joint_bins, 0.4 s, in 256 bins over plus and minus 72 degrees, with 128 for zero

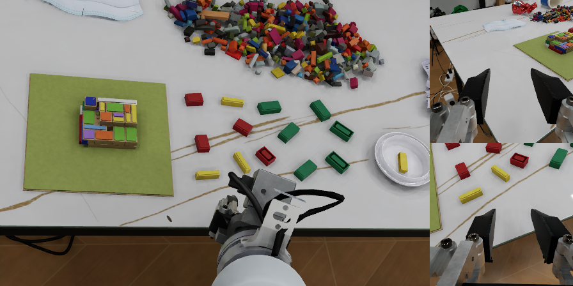R joints -60 52 25 137 94 -41 87, 463 -329 41, 73 -28 -62, -40 -91 -7, 37. L joints 61 -53 -20 -130 -35 37 5, 505 96 100, 80 -55 -22, -57 -82 -4, 44. Camera -15 -13 854, 55 -28 -78, -16 -96 23

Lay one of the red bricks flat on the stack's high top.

160 90 110 110 161 128 102 94 100 132 145 140 117 132 134 112
